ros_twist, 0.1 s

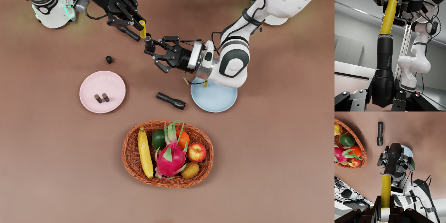R 364 -58 421, 21 66 -72, -95 30 0, 18. L 348 -42 277, -25 -93 27, -93 31 21, 38. Camera 856 33 1050, -33 -2 -94, 0 100 -2

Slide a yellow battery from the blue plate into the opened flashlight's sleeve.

right_twist: {linear: {x: 0.003, y: -0.002, z: -0.001}, angular: {x: 0.00, y: 0.00, z: 0.00}}
right_gripper: {position: 0.000}
left_twist: {linear: {x: 0.000, y: 0.000, z: 0.000}, angular: {x: 0.00, y: 0.00, z: 0.00}}
left_gripper: {position: 0.000}
